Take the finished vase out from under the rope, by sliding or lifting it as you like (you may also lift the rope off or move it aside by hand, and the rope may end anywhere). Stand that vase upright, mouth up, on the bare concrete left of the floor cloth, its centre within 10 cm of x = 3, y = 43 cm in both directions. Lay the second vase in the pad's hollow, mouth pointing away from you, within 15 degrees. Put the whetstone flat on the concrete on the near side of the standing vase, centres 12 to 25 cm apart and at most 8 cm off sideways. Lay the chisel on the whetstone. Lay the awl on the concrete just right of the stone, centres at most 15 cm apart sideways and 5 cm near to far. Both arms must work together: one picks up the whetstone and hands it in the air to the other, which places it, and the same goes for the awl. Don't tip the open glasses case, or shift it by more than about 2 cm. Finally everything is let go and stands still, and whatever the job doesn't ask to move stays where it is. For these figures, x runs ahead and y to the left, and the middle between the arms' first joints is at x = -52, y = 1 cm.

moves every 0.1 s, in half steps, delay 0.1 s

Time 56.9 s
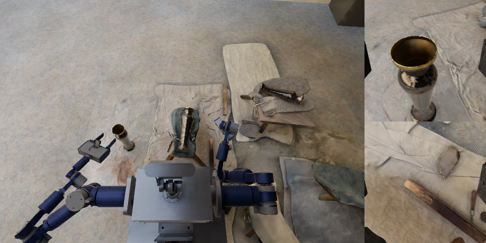C560 R573806402525592531552514416087e550769316 L377779382535539585592503461086e331734248

R521518502498510499500
R521518502498508499500
R521518502500508500500
R521518502500510500500
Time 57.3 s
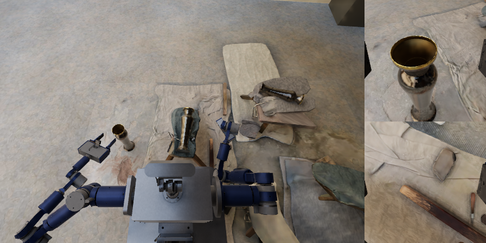C560 R578810402527592528546514412087e551770317 L377779382535539585592503461086e331734248

R521518502500508500500
R516514502500506500500
R514516501499506502500
R514520501499506504500
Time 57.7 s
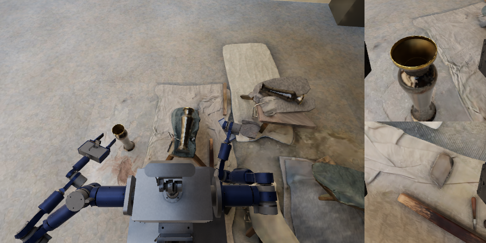C560 R581814403528592527541514410087e552770317 L377779382535539585592503461086e331734248

R514524501499506504500
R514524501499506504500
R514522501499508504500
R514522501499508504500
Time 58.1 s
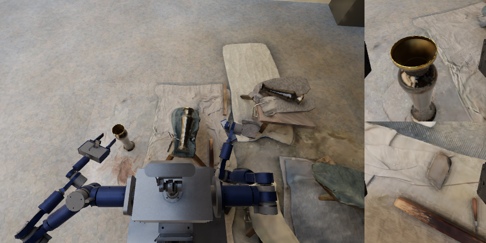C560 R584819403526593524536513408087e553770318 L377779382535539585592503461086e331734248

R508514501
R506516500499502504500
R506524500497504507500
R508526501497504507500
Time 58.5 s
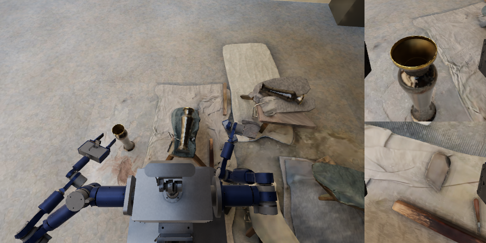C560 R586824403524595522533513406087e555770319 L377779382535539585592503461086e331734248

R506526500498504506500
R506526500498504506500
R506526500497502507500
R506520500498502506500
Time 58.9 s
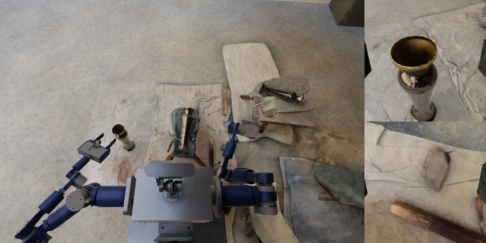C560 R588830403519596519530513405087e557771320 L377779382535539585592503461086e331733248

R504520501498502506500
R504524501497502507500 Le495492502
R506526500499504508500 Le495492502
R506526500499504508500
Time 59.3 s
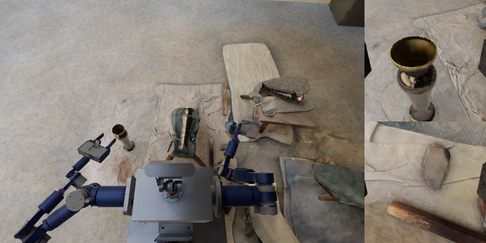C560 R589834403515597518527513405087e559771321 L377779382535539585592503461086e330733248

R504526500497502507500
R503524499498502506500
R504520501498502506500
R502512501
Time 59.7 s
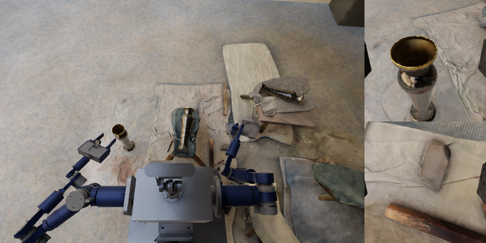C560 R589840403510598516525513404087e561771322 L377779382535539585592503461086e330733248

R502510501499502502500
R503514499499502504500
R504514500499500504500
R504512501500500504500
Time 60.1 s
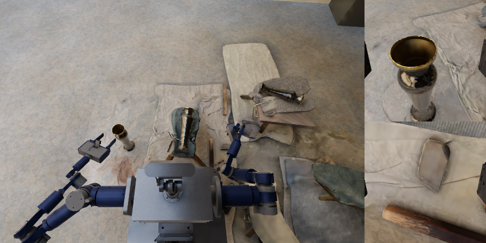C560 R590842403508599515523512404087e562771323 L377779382535539585592503461086e330733248

R502512501500502504500
R502512501
R502510501499500504500
R502508501
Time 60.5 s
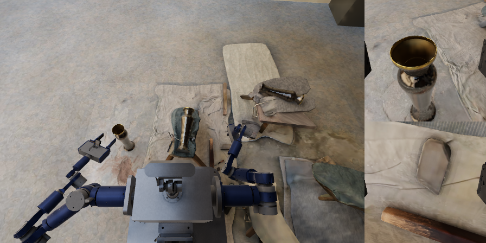C560 R590845403505599514522513403087e563771324 L377779382535539585592503461086e330733248

R502508501499502502500
R500508500
R500508500499500502500
R500506500
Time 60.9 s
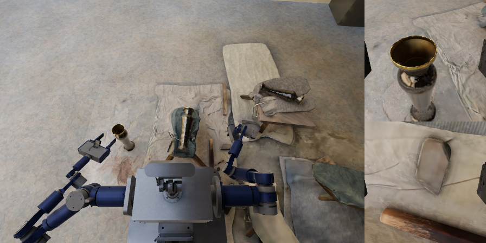C560 R590847403504599514522513403087e564770324 L377779382535539585592503461086e330733248

R502504501499502502500
R502506501499502504500
R502508501
R502508501
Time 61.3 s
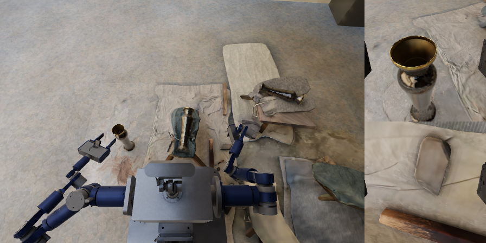C560 R591848403503599513520512403087e566770325 L377779382535539585592503461086e330733248

R502508501499500504500
R502506501
hold
hold
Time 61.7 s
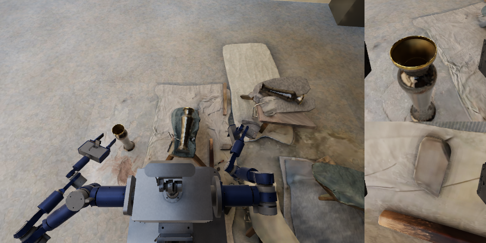C560 R591849403501599512520512403087e567770326 L377779382535539585592503461086e330733248

hold
hold
R501512498500506500479
R501524496499510502479
R501522498497508501492
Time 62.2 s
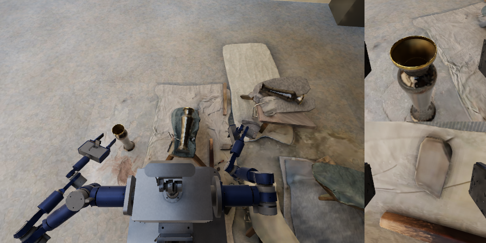C560 R591852403501599513517512402069e567770326 L377779382535539585592503461086e330733248

R501522498497508501500
R501526498499508502500
R501528498499510502500
R501526498497510501500
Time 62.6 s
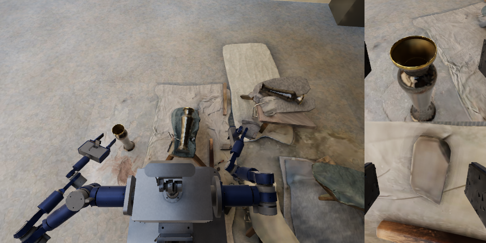C560 R591857402500599511510511401067e568770327 L377779382535539585592503461086e330733248

R501526496497510501500
R503526497499510502500
R503516499
R500516500498504499500
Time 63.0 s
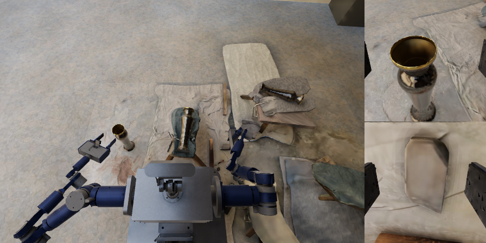C560 R592862402500599510504510401067e569769328 L377779382535539585592503461086e330733248

R500522500
R502522501500504500500
R502520501
R500518500500504500500
